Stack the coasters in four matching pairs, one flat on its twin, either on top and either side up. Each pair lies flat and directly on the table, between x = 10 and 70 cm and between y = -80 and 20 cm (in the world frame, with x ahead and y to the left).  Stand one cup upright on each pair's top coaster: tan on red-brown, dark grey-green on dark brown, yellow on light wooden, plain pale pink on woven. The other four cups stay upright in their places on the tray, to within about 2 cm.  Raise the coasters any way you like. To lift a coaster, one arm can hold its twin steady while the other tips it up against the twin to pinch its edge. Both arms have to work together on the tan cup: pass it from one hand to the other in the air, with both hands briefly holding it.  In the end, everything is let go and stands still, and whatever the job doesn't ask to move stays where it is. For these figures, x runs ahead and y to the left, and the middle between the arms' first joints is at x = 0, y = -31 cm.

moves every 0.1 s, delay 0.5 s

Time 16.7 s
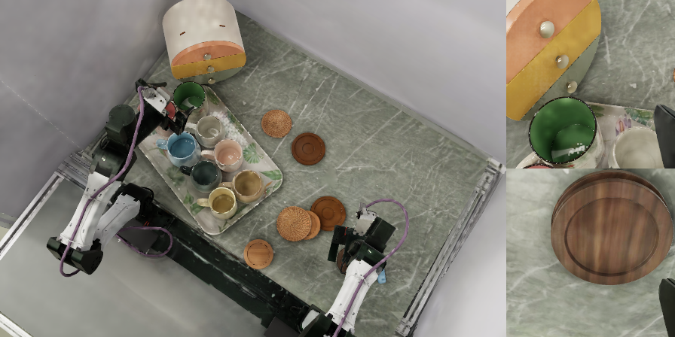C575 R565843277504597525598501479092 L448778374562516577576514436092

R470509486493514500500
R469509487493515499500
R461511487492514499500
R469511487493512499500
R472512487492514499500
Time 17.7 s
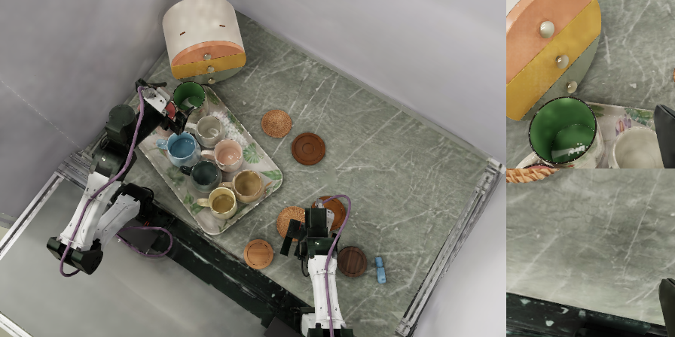C575 R533845277500599516594506467092 L448778374562516577576514436092

R465506499495514497500
R472505499496511497500
R477504498497512497500
R481503499498512498500
R479503499498511498500
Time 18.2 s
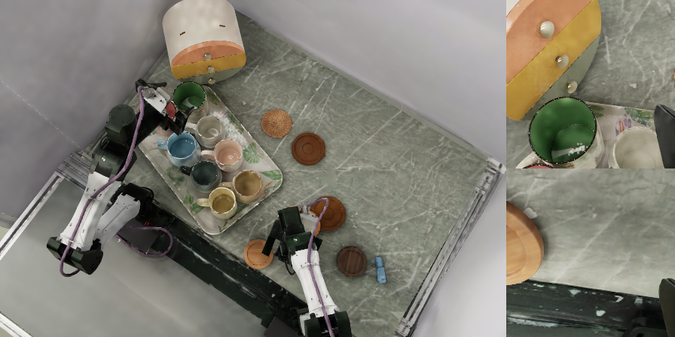C575 R519849275499600508591504459092 L448778374562516577576514436092

R480504498498509498500
R484503499498508498500
R488503499498507498500
R490502500499506498500
R492502498499505498500
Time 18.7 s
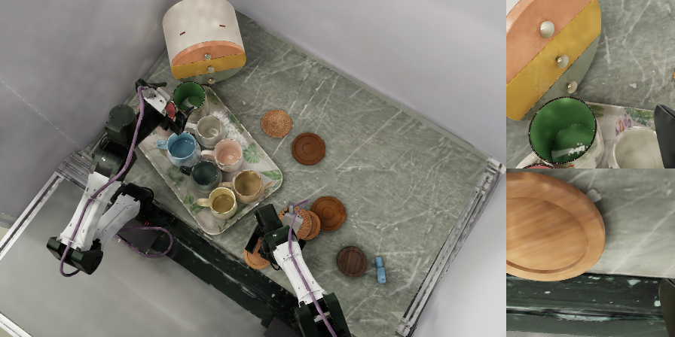C575 R507851275500600503588502452092 L448778374562516577576514436092

R492502498499505498500
R493502498499505499500
R493502499499504499500
R495502498499504498500
R497501499499503498500
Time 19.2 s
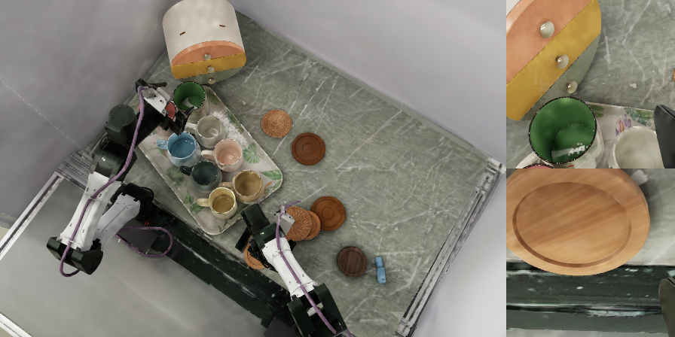C575 R501852275500600502585501448092 L448778374562516577576514436092

R500501498499502498500
R502501498500502498500
R503501497500502498500
R503501497500502498500
R503501497500502498500
